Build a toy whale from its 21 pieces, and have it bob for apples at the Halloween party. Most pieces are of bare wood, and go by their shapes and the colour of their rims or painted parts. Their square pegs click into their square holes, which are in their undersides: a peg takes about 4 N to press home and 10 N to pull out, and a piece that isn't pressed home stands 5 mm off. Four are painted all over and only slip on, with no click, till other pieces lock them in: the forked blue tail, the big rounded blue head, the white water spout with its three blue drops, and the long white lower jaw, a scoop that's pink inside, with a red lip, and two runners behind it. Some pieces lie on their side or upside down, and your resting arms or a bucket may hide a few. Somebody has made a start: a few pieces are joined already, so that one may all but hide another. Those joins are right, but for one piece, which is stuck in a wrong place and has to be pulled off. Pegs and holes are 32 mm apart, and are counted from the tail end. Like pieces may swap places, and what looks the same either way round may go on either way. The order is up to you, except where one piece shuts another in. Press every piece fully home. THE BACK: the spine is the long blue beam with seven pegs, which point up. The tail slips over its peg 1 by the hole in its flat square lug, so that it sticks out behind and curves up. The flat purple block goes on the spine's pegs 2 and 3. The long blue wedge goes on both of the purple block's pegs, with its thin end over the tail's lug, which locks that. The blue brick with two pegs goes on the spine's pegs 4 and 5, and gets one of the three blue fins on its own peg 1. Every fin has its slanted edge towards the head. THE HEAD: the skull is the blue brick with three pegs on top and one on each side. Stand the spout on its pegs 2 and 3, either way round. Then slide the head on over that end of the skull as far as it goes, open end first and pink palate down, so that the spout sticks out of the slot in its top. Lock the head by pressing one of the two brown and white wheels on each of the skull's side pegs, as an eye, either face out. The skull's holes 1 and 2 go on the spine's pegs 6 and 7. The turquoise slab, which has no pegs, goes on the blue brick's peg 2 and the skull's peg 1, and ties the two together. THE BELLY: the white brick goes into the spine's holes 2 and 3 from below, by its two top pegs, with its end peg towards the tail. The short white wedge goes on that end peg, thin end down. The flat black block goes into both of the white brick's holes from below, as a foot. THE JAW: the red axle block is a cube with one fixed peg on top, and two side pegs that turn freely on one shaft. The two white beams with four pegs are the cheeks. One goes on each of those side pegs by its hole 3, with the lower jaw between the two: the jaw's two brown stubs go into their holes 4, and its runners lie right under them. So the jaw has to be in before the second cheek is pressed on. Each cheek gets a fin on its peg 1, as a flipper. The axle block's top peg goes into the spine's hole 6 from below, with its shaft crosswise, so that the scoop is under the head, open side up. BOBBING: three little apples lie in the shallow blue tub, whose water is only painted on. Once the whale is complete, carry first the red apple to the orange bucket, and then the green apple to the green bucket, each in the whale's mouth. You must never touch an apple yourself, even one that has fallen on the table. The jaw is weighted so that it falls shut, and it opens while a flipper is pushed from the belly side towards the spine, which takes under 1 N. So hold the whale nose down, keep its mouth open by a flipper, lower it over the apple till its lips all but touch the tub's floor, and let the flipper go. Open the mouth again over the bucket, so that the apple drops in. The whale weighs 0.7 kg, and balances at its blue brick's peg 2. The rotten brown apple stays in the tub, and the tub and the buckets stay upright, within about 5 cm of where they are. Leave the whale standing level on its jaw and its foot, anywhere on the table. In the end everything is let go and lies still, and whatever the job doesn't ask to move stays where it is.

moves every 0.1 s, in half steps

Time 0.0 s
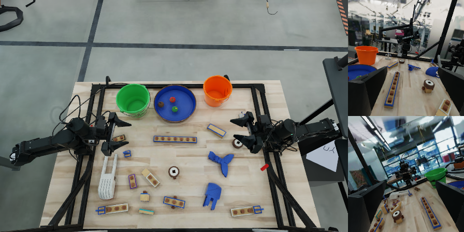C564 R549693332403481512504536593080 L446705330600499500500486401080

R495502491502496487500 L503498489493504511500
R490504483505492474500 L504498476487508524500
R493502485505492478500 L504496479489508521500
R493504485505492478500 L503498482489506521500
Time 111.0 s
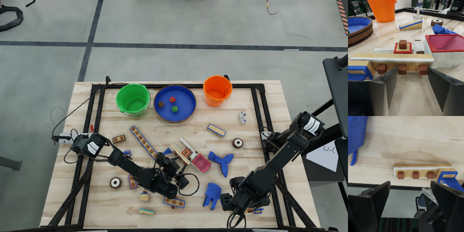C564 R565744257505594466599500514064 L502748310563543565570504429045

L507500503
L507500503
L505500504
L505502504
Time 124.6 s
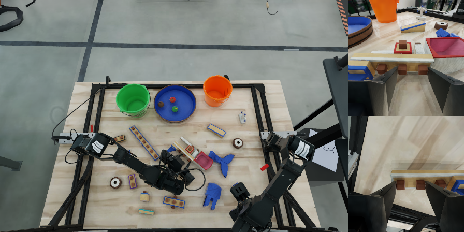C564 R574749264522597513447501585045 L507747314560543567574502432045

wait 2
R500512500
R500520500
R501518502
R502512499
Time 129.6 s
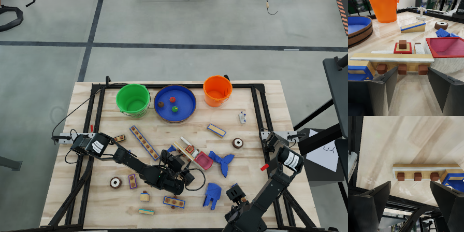C564 R573748263536591522447501585062 L507747314560543567574502432045

R508516505
R508520505
R508516505
R504512502
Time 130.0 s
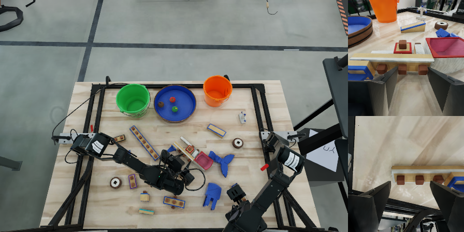C564 R574751264536591522447501585062 L507747314560543567574502432045

R507514503
R505512504
R504508502
R503504501500500500466
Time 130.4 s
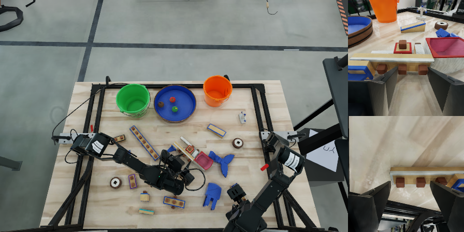C564 R575753264536591522447501585057 L507747314560543567574502432045

R501502502500500500466
R500502500500500500478
R500500500500500500485
R500500500500500500484
R500500500500500500484
R500470500
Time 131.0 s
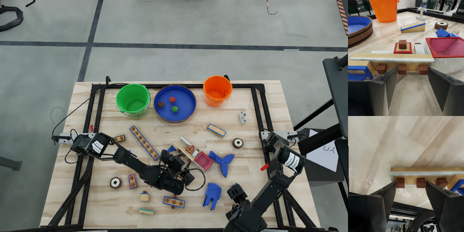C564 R575753264536591522447501585045 L507747314560543567574502432045

R500440500
R501424502
R501424502
R501454502
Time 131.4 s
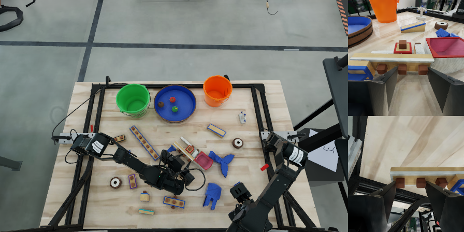C564 R575739264536591522447501585045 L507747314560543567574502432045

R500484500
hold
hold
hold
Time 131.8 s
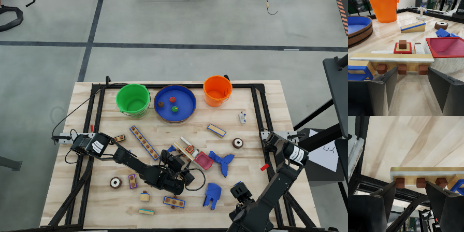C564 R575738264536591522447501585045 L507747314560543567574502432045

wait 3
R495498499496502500490
R484494496483504503490
R469486491465508505490
R453478488448512510490
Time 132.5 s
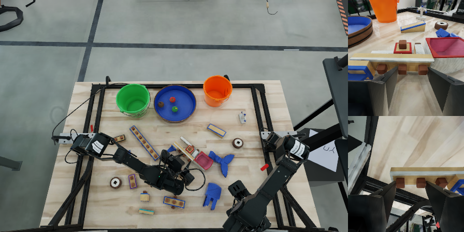C564 R571737263534594506450513586045 L507747314560543567574502432045

R437464489435514516490
R427452495430512523490
R421438501428508532490
R423428511430504540490
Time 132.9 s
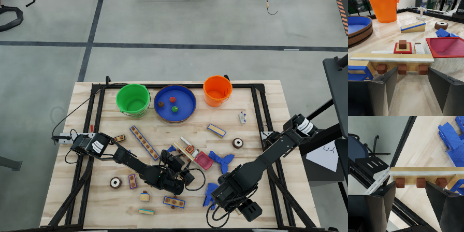C564 R556727261517589458452544575045 L507747314560543567574502432045

R430422519436502548490
R442424528446502549490
R456432529457500545490
R471446525470500535490
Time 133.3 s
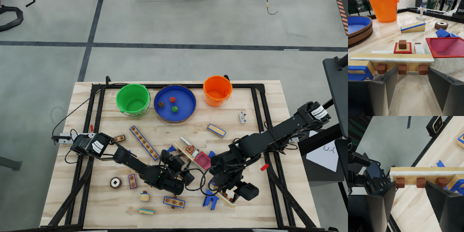C564 R544712266491570429437551559045 L507747314560543567574502432045

R484468516483500522490
R495488508493500509490
hold
hold
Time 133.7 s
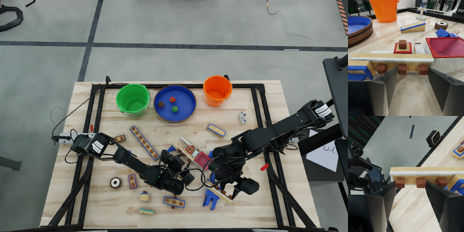C564 R542709267486565426434550556045 L507747314560543567574502432045

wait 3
R498502504
R489508516499500505490
R477520535499500510490
R467530555499500514490
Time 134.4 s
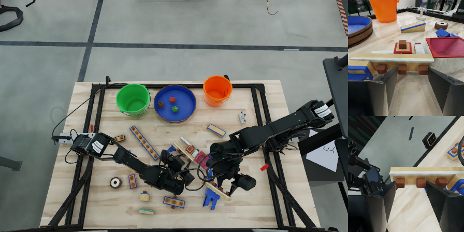C564 R539712272483564425432547556045 L507747314560543567574502432045

R462536572499502517490
R463542585498502520490
R466548595500504523490
R471548604500504528490
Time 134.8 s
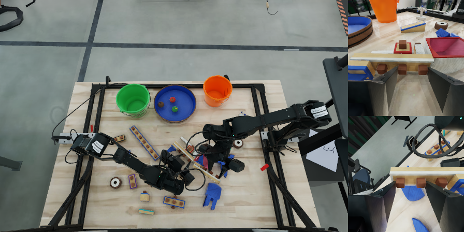C564 R532720289472560425426537557045 L507747314560543567574502432045

R480548610500506531490
R490546611501506532490
R499544608502508534490
R509540600503510533490
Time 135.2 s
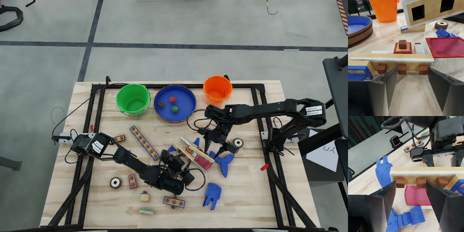C564 R530728311456552427423519560045 L507747314560543567574502432045

R515534591505510532490
R518530580506510529490
R522524564507510526490
R519518551506510522490
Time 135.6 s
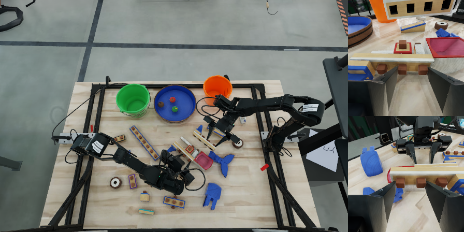C564 R534733326441545433425502566045 L507747314560543567574502432045

R515514537505508516490
R511508522503504510490
R505504509
hold
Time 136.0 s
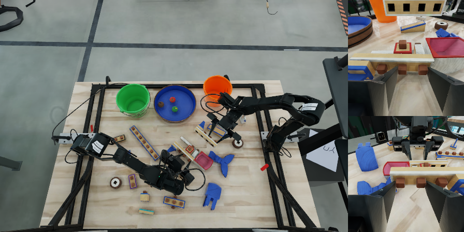C564 R535735330437542435427496568045 L507747314560543567574502432045

hold
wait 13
R496504500
R485514502
R473528505
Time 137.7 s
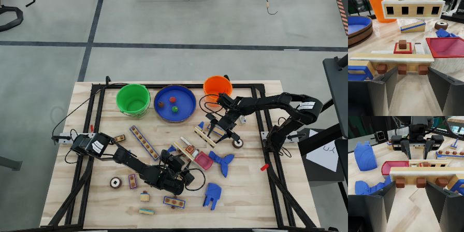C564 R533737330437542435427496568045 L507747314560543567574502432045

R464540506
R459548506
R458550504
R463546501
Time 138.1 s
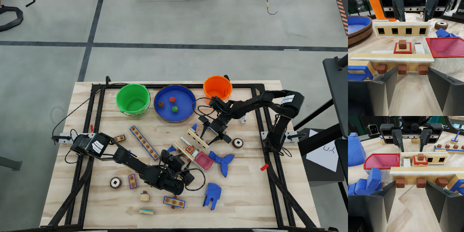C564 R526746331437542435427496568045 L507747314560543567574502432045

R471538499
R483524499
R493510500
hold
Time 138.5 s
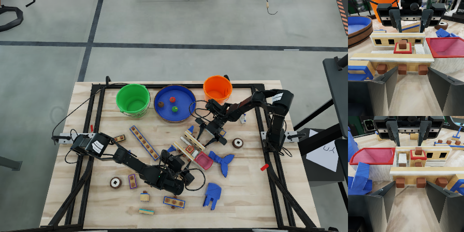C564 R523750331437542435427496568045 L507747314560543567574502432045

hold
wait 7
R496500498
R490500492
R488500491499500503490
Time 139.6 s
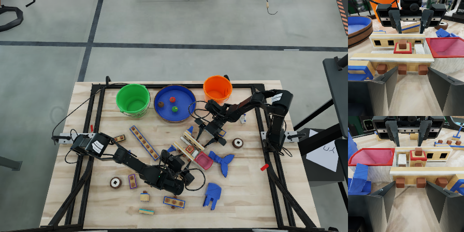C564 R522750330437542435427496568045 L507747314560543567574502432045

R492500495
hold
hold
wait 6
R498500497
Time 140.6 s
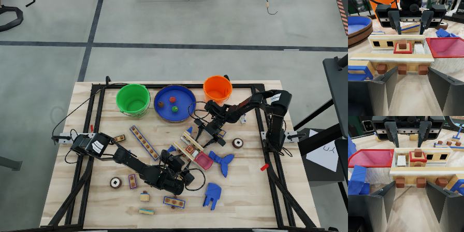C564 R521750329437541435427496568045 L507747314560543567574502432045

R494498494
R494500494
R496500493
R494500494
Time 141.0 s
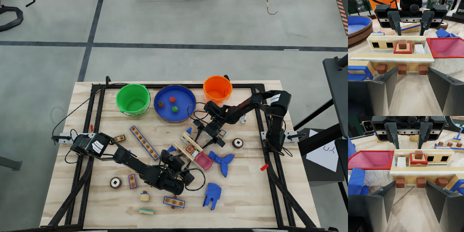C564 R520750328437541435427496568045 L507747314560543567574502432045

R494500494
R495500496
R494498494501498502490
R494498494
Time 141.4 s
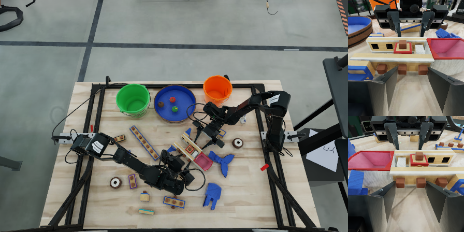C564 R519750327437541434427496568045 L507747314560543567573502432045

R493496492
R493494492501498502490
R493494492
R493494492500498504490
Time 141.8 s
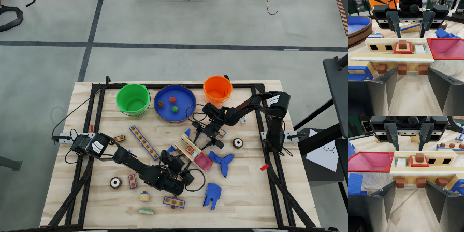C564 R518750326437542434426496568045 L507747314561543567573502432045

R493494492
R491492493500496504490
R494492494
R500500500500500500490
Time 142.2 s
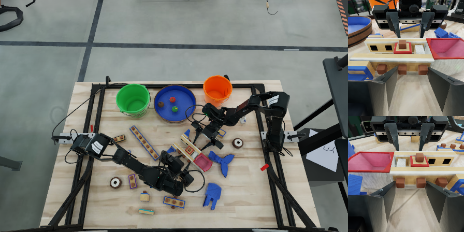C564 R518750326437542434426495567045 L506747313561543567573502432045

L500500504
L500502504
R498498497
R498498497
